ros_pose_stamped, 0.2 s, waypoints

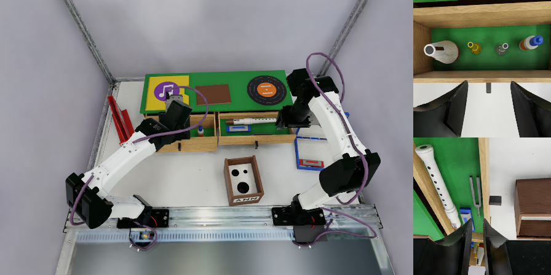R 286 -230 222, 13 -3 -99, -99 5 -13, 14. L 284 160 203, 70 2 -71, 0 -100 -2, 55. Camera -178 35 956, 50 1 -87, -1 -100 -2
right_pose: {position: {x: 0.2856, y: -0.2298, z: 0.2223}, orientation: {x: -0.686, y: 0.725, z: -0.054, w: 0.035}}
right_gripper: {position: 0.0139}
left_pose: {position: {x: 0.2844, y: 0.1597, z: 0.2034}, orientation: {x: -0.925, y: 0.005, z: -0.380, w: 0.010}}
left_gripper: {position: 0.0554}

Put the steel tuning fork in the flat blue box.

right_pose: {position: {x: 0.2946, y: -0.1878, z: 0.2217}, orientation: {x: -0.687, y: 0.725, z: -0.033, w: 0.038}}
right_gripper: {position: 0.0131}
left_pose: {position: {x: 0.2843, y: 0.1598, z: 0.2034}, orientation: {x: -0.925, y: 0.005, z: -0.380, w: 0.010}}
left_gripper: {position: 0.0546}
